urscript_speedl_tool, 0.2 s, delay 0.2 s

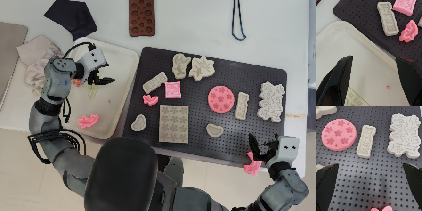R 331 637 42, 0 61 80, 100 5 -4, 75. L -162 635 252, 62 74 24, 38 -2 -93, 53. Camera 774, 0 98 22, 100 0 0

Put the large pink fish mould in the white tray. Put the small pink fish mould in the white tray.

speedl(in_tool([-0.116, 0.014, -0.031, -0.32, 0.01, 0.21]), a=5) # right
rq_move(21) # right
speedl(in_tool([0.032, 0.074, 0.111, -0.41, -0.19, 0.50]), a=5) # left
rq_move(93) # left
